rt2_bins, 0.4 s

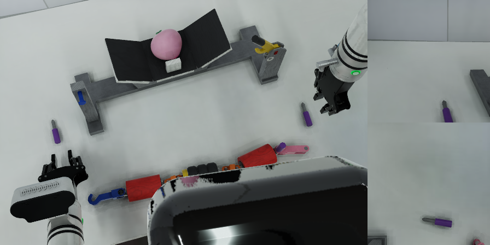R 299 -270 131, 0 0 -100, -100 -9 0, 22. L 337 239 41, 85 3 -52, 3 -100 -1, 26. Camera 16 71 922, 36 -9 -93, -24 -97 0

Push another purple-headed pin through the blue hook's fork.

0 128 128 128 128 128 128 150 123 132 119 127 125 136 130
